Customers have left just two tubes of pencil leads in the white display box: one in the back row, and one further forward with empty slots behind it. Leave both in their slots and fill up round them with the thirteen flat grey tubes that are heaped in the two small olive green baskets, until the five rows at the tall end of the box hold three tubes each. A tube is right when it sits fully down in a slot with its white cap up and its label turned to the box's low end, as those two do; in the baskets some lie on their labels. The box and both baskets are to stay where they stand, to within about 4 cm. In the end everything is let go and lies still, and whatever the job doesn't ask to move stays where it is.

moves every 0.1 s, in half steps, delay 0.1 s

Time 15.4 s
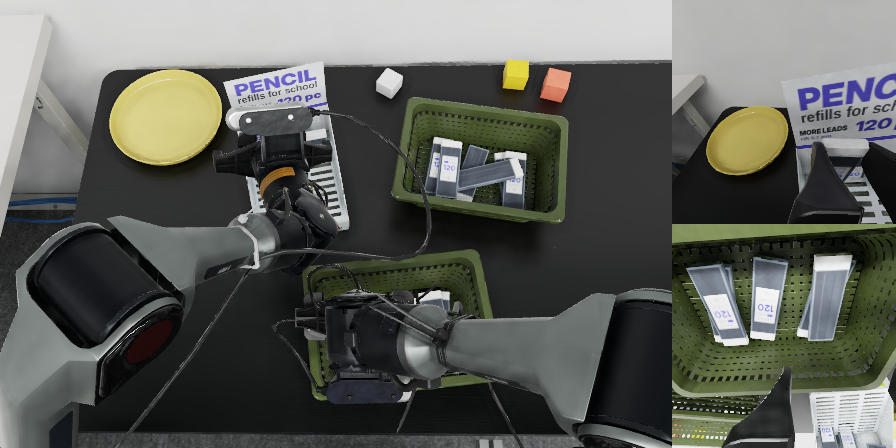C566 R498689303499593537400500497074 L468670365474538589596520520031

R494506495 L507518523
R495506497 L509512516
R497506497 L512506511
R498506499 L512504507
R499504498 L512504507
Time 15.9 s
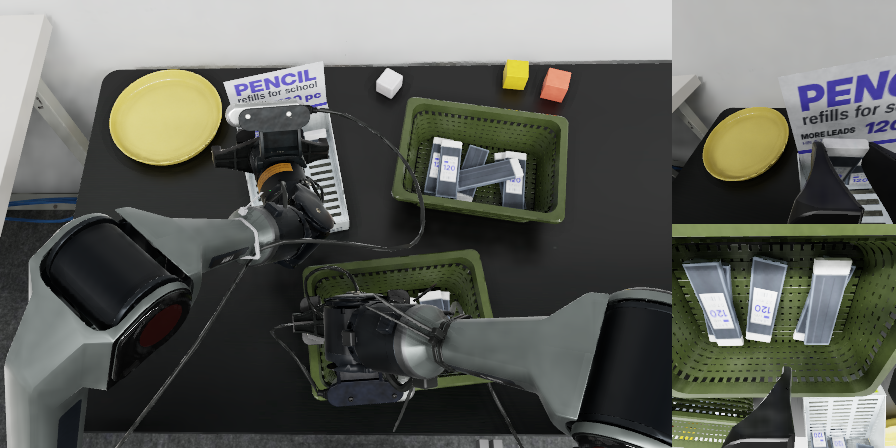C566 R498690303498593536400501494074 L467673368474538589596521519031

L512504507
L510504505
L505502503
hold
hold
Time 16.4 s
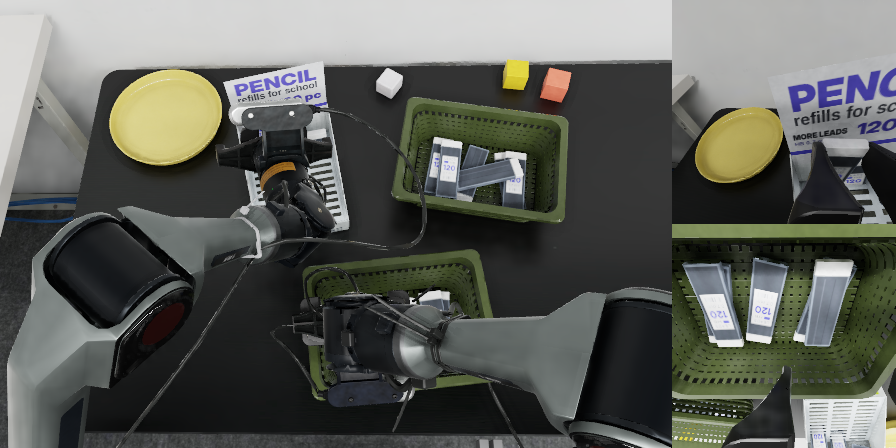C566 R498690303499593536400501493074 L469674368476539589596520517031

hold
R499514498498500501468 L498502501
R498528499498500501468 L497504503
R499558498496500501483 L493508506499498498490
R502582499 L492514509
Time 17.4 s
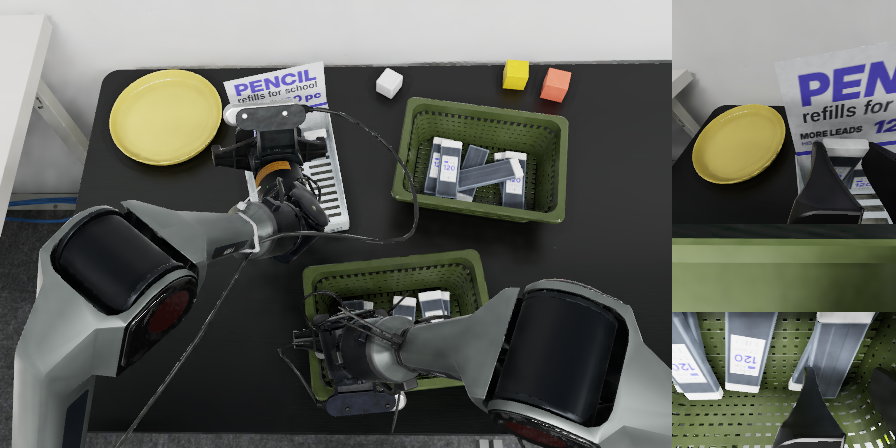C566 R496707302497594534400500493043 L466677371476539589597519518031

R512512499 L499508504
R513514496 L499508502
R513514494 L501510502501500498490
R513514494 L503504503501500496490
R513512494 L503504503503500495490
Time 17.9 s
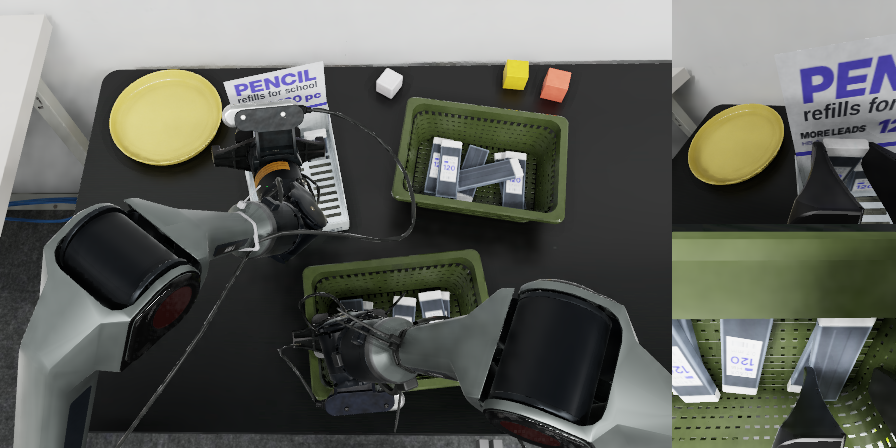C566 R496708303497594535400499493043 L466678371476539589597517518031

R513512494 L502504501
R511512495 L502502501501500496490
R511512495
R511512495 L501500502
R511510495 L500502500
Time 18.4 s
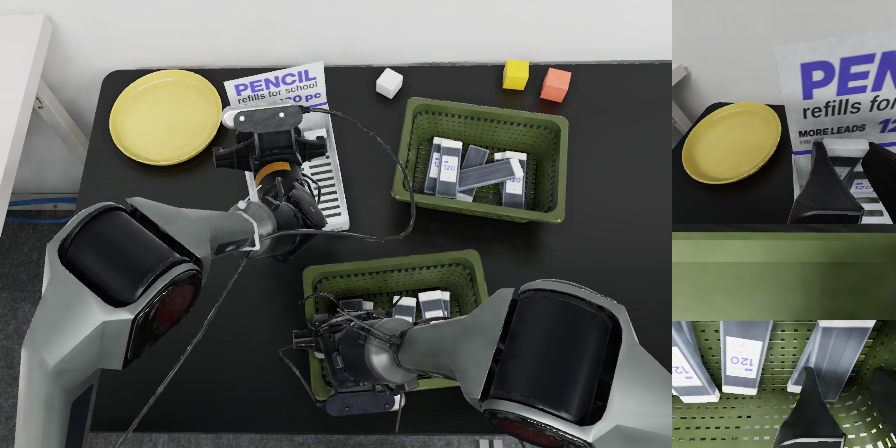C566 R496708303497594535400499492043 L466679372477539589597514519031

R511510495 L500506500
R511510495 L500506500
R511510495 L498508499
R509510495 L498506499
R509510495 L498504499
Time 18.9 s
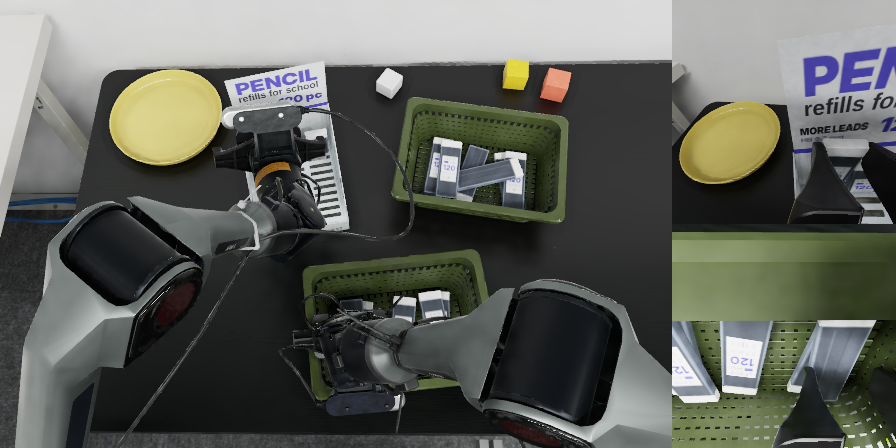C566 R496708303497594535400499492043 L466679372477538590597514519031

R509510495 L499504498
R511510495 L499504498
R509510495
R509510495
R509510495
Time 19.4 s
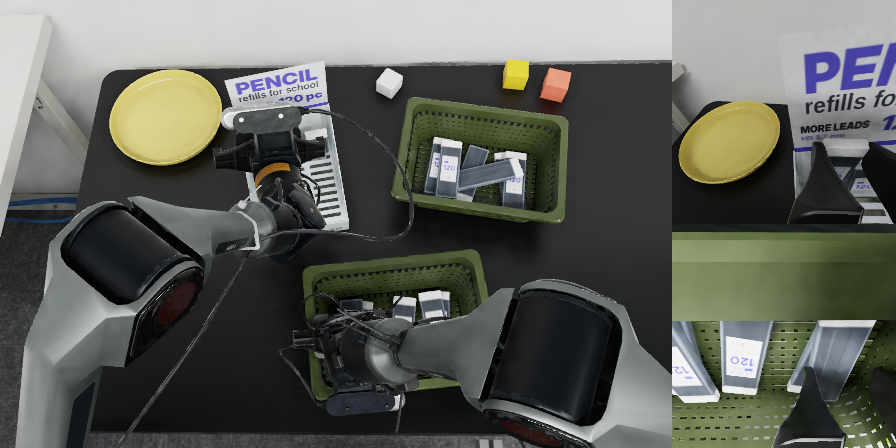C566 R496708303497594535400499492043 L466680372478539589597514519031

R511510495
R511510495
R511510495
R511510495
R511510495
R509510495
R509506495
R511502495
R513498496
R513494496
R512494497
R510496497
R510502499
R510506499
R510510499
R508512500
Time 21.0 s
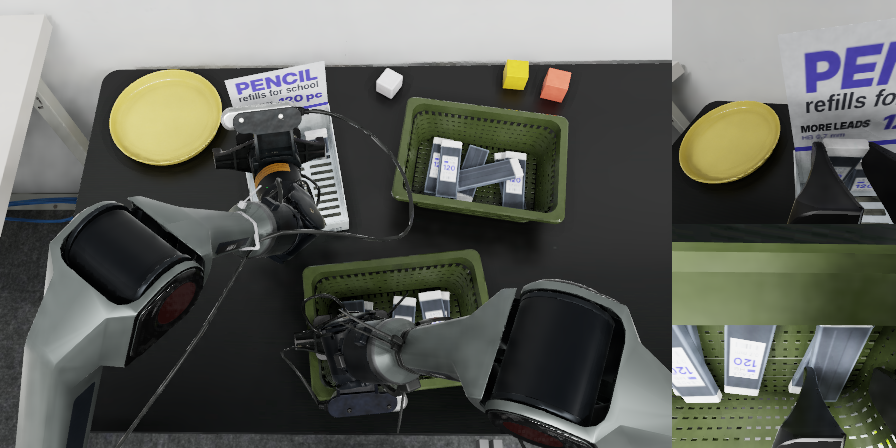C566 R496708302497594535400500492043 L466680372477539589597514519031

R508510500
R498498507
R494492508
R494492508
R494492508
R496492507
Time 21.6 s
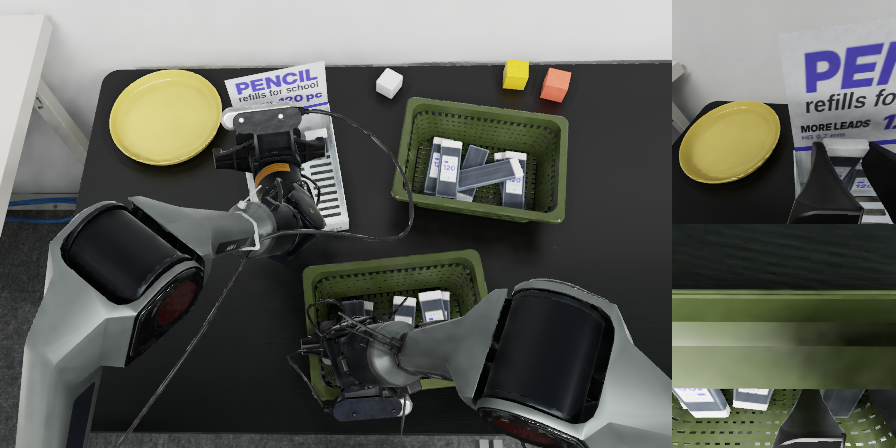C566 R498711301499594533400501493043 L466680372477539589597514519031

R495494506
R495494506
R495494504
R495494504
R494494502
R494496502
R496496501
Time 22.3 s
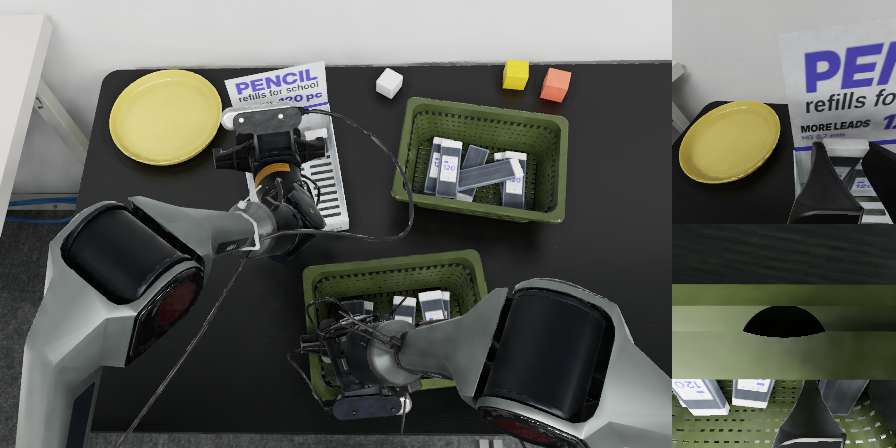C566 R498710301499594534400501493043 L466680372477539589597514519031

hold
hold
hold
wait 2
R500500500498500501479 L498500501
R500500500498500501479 L496500499501500496490
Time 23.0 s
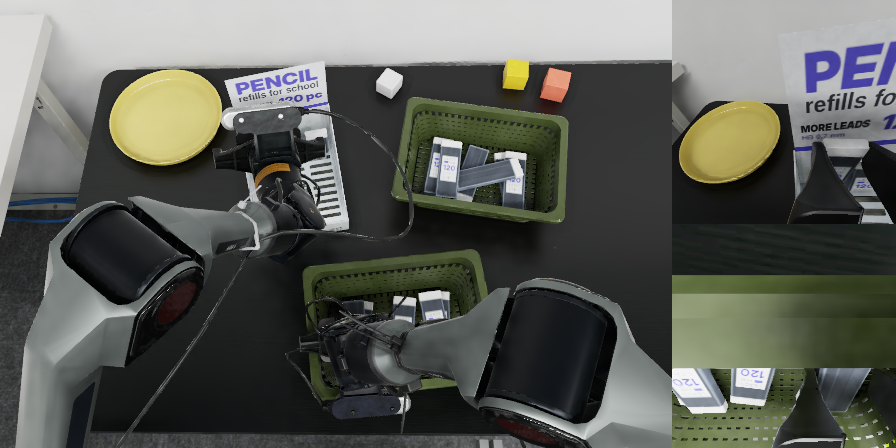C566 R498710302498594534400500493038 L466680372477539589597514519031

R500500500500500500490 L494502500501502489490
R502502499499500498491 L490502501502504485490
R502498499499500498491 L490506501501502483490
R502496499499500498491 L490506503503502482490
R501470502 L494506502502502487490
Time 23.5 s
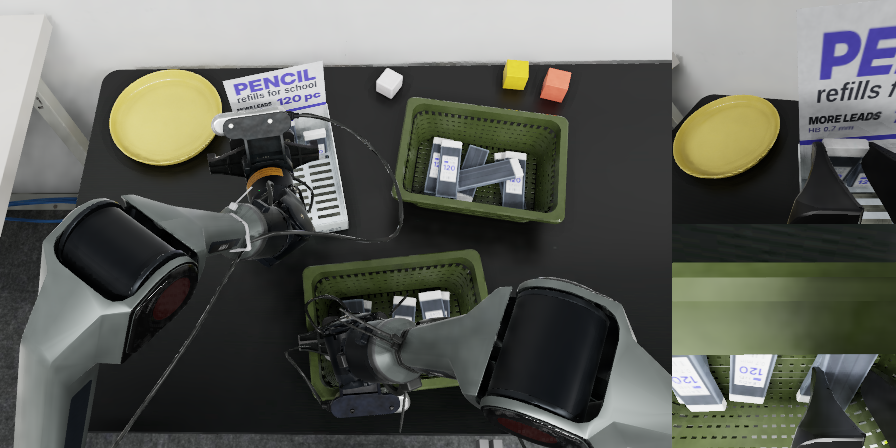C566 R497709302498594534400500493031 L465682371480540590598509518031

R499446504502500499490 L499504502501502489490
R504414507 L502502501500502494514
R512396505 L504500501501502496508
R532384511 L505494496
R551380517 L504490491
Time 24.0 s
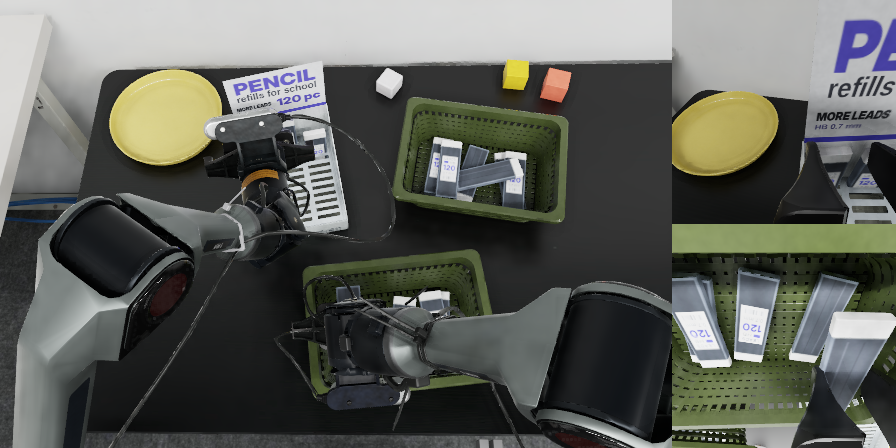C566 R497695303496594535400498493031 L464683372483539590598503518040

R564378525501504502490 L507468473500504500500
R565376531505508509490 L511444459502506501500
R548396536511522532490 L517422443510522507500
R532422539517532551490 L519410434517536514500
R513454538512542571490 L523414437522554519500
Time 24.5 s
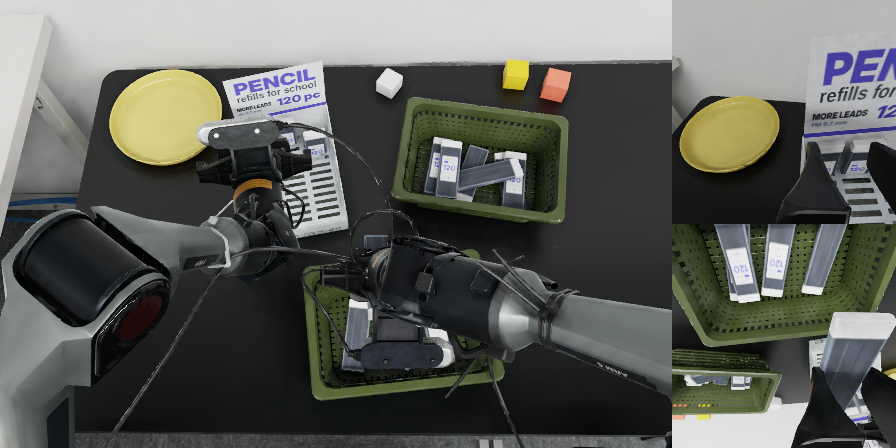C566 R506669310487591540401486500031 L464675364487538592599506511039

R493468540510544587490 L533418443526568518500
R479474537499542596490 L538428445527574513537
R475472534489540601490 L536432444525572507537
R476470532484532590490 L541432440524572504522
R480478518479522571490 L532450458516548499505
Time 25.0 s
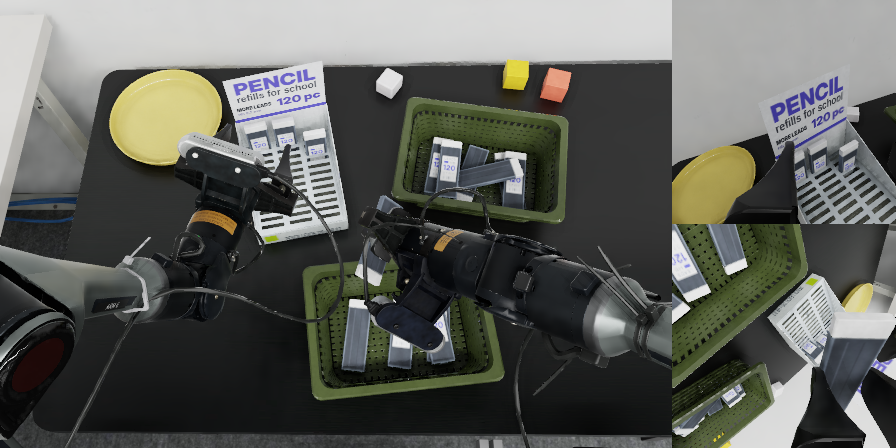C566 R505663318455573551425438524031 L469663353524526594594518471071

R481478514469516573490 L532452453515548500500
R479484512455512582490 L532448445516554499500
R477484515441512592490 L537440433519564501500
R479484512432504590490 L539438426520570505500
R482482509429498585490 L539438420522572510500
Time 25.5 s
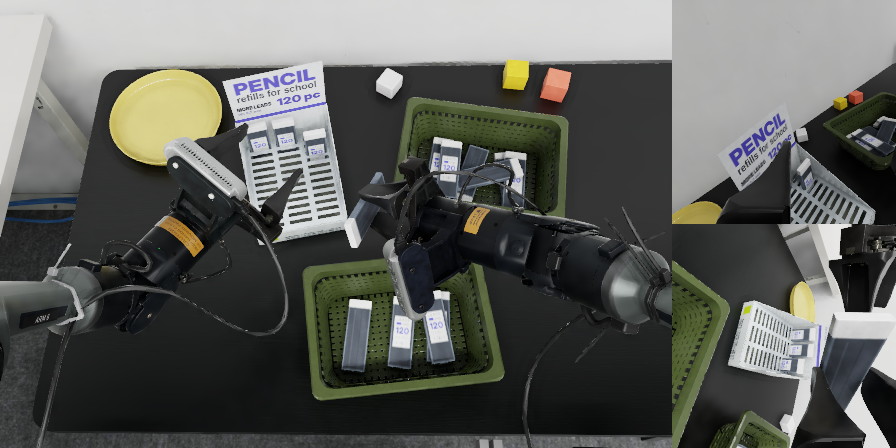C566 R502657325428550549476417550031 L475653342559517579576524439076

R488484501438494568490 L536444417522576519500
R492484500452492551490 L534444417526578526500
R493488498471494529490 L532452422529578535500
R495494497485496515490 L530462423532576545500
R495498497493496506490 L540484445527562544500
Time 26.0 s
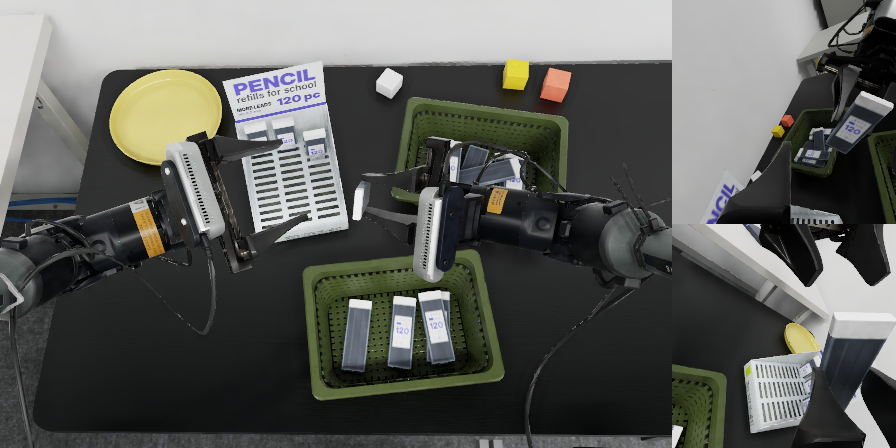C566 R500654327410529534510439579031 L483641324591519536524546415076

R497502497497498503490 L552500462524548539500
R497502497 L560512485515528525500
R497502497 L562520499506512513500
R497502497 L542520509502502506500
L524512512
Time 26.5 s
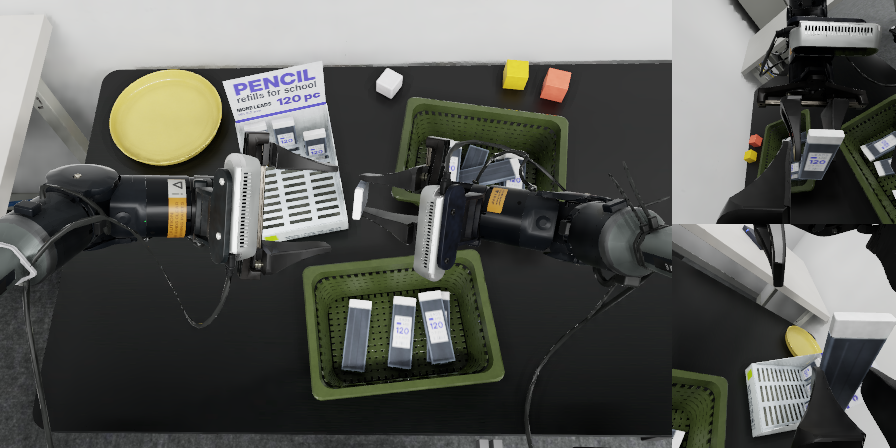C566 R500653326410528533510440579031 L493641317593534512489559420076

L513500515
L508496514
L506494513
L504496513
L504496513
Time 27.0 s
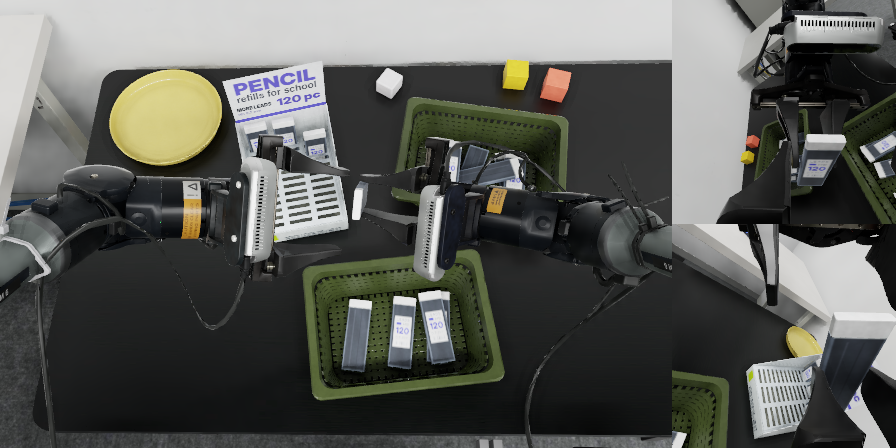C566 R500653326410528532510440580031 L495643317593536512487559420076

L504496513
L503496510
L502498506
hold
hold
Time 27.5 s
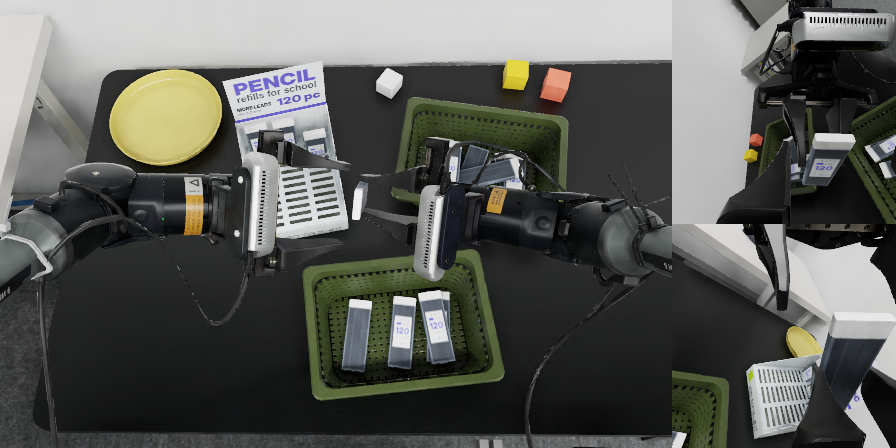C566 R500653326410528532510440580031 L496643319593535514489559420076

hold
hold
L502500501500500500471
L505502503500500500471
L512506505502500499484
L519508507
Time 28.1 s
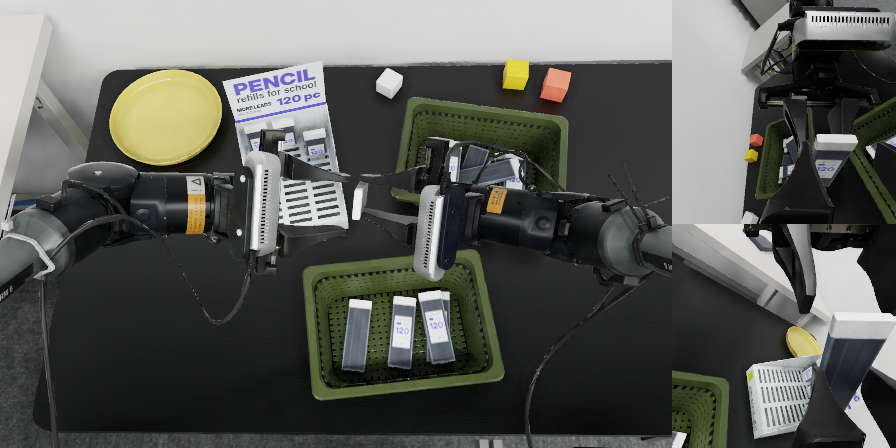C566 R500653326410528532510440580031 L497643319593535514489559420048

L519508507
L514508506501500498500
L507504504
L505502503
L502500499502500499476
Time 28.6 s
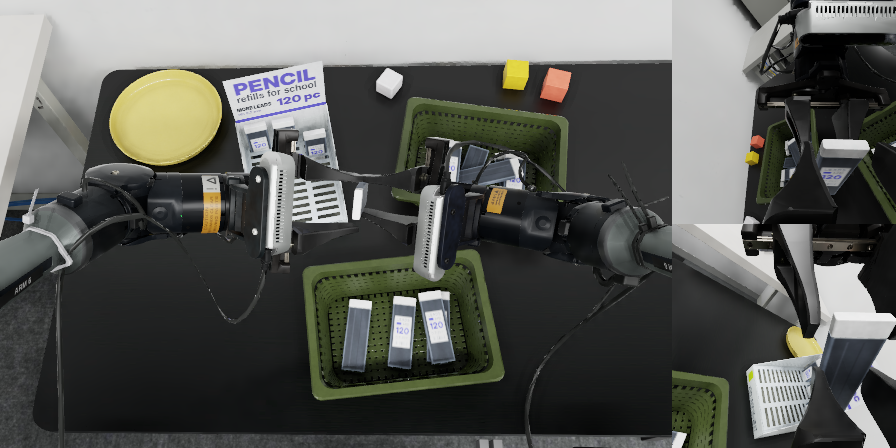C566 R500653326410528532510440580031 L499645320593534514490560421047

L502500499502500499476
L500500500500500500488
L500500500500500500492
L500500500500500500492
L500500500500500500492
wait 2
R500500500500500500516
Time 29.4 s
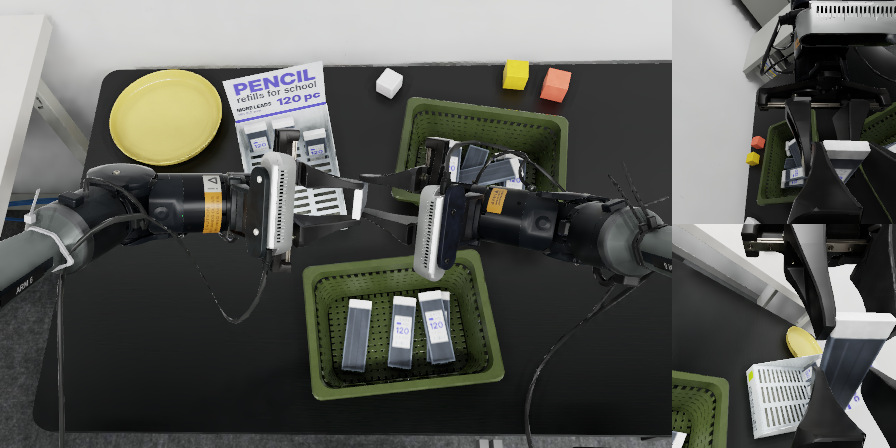C566 R500653326410528532510440580031 L500645320593534514490560421031

R500500500500500500516
R501500502500500500510
hold
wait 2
R510498497 L500498500499498498490
R519494494 L500496500
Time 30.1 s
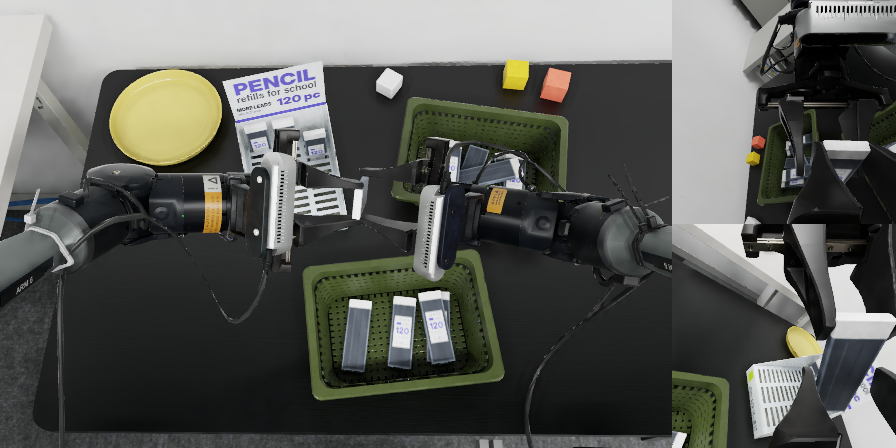C566 R500653326410528532510441580046 L500645320593534514490560421031

R551488483503500497500 L498486501498484486490
R579482469508502491500 L495478504495472476490
R577500457525506472500 L479468514494452466490
R561522451541508453500 L466462526495440462490
R537554456553506431529 L455466538496432464490
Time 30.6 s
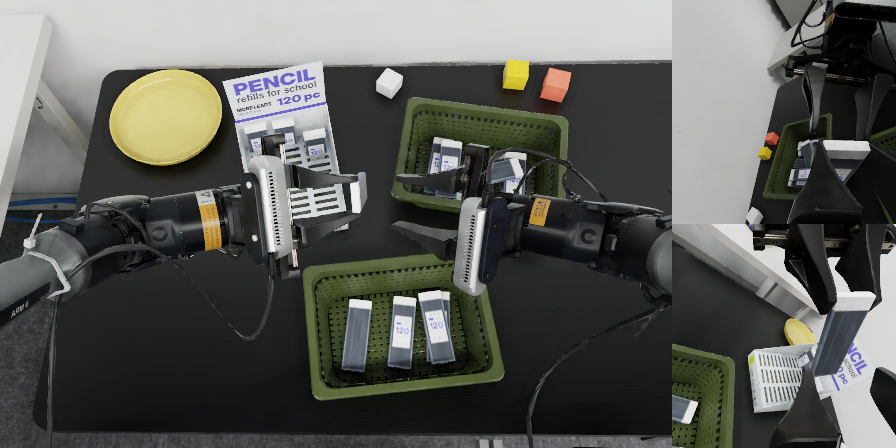C566 R510652321412532536507435575046 L499642322593523530513557419031

R521578463556502413529 L451470545497430468490
R513588467550492405515 L452476549497432474490
R515592466542484399500 L453482553498434478490
R515592465526474397500 L452488558494434481490
R514588463516468397500 L453492561493434483490
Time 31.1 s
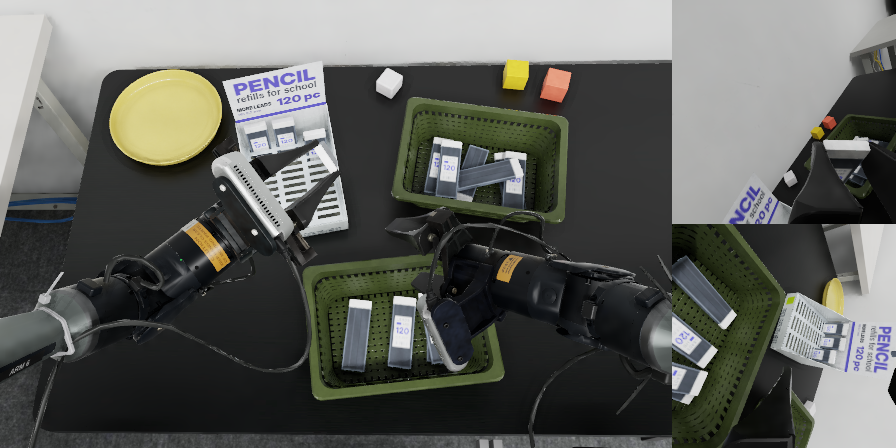C566 R512665313434560546463421550074 L491638330574508567556548432031

R514568477506472413500 L457504568488432487490
R514554475497474432500 L473504550490454493490
R510558464486468429500 L475504551489454491490
R505566446468460426500 L479510558484450488490
R505572438459454422500 L480516568477440484490
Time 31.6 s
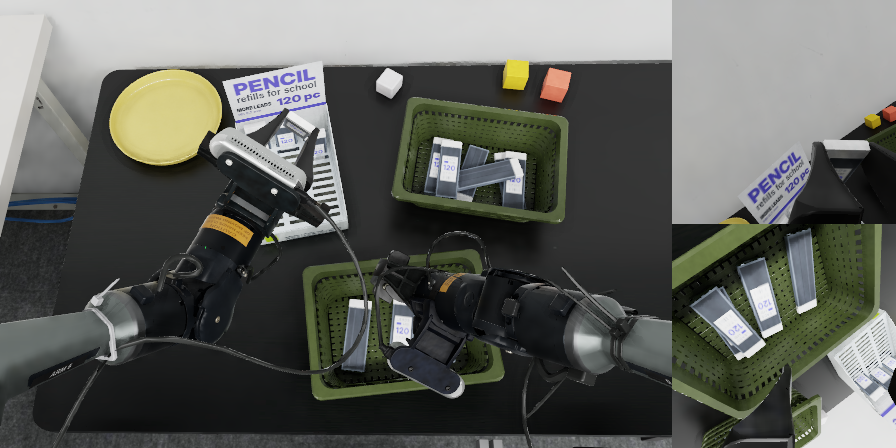C566 R513679306468587538417455533074 L484639342542509590582539458031

R506556442457458437500 L482526574471434477490
R505542446460468453500 L486534573465434473490
R507522465473480472500 L494544573463436467490
R508508477485488484500 L500550573460442464490
R511502487493494490500 L507554567467454466490
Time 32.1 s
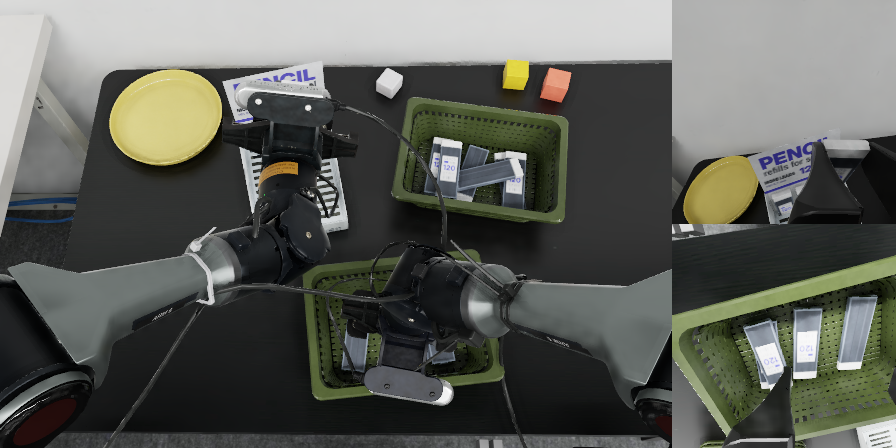C566 R511690297497599510401496516074 L482646360496528596599515499031

R508500491496496493500 L511554561473466470490
R509500493496496495500 L505548555484480482490
R509500495496498495500 L497540549491490492490
R507500496 L495528541
R505500496 L496520537
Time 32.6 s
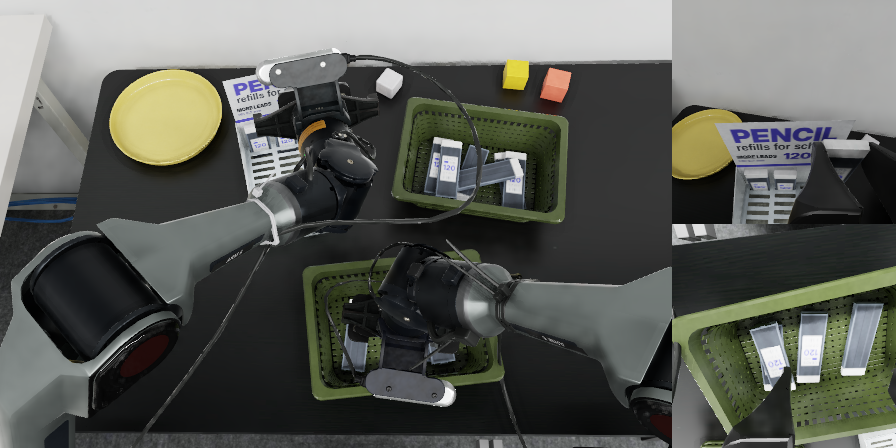C566 R512690296500600508401498514074 L484657369484544588598501518031

L498508528
L498500521
L498492515
L498490513
L497488511
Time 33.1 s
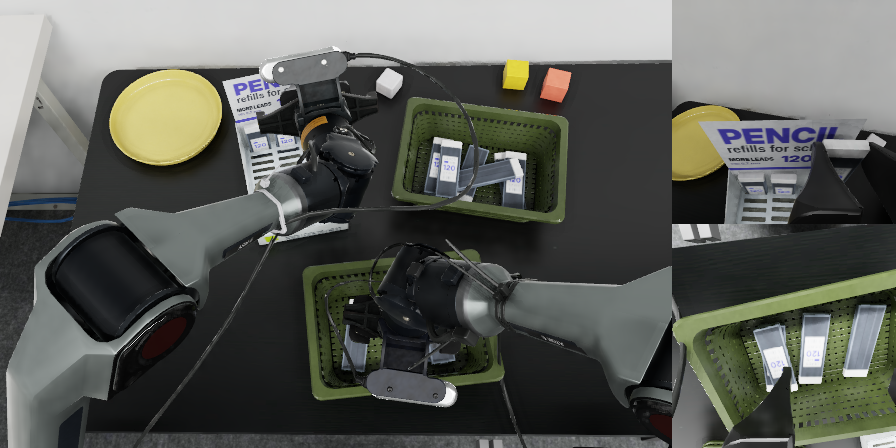C566 R512690296501600508401500514074 L484662373483546587598501519031

L496488509
L496486509
L496486509
L496488509
L500490506
L501492502
L500496500
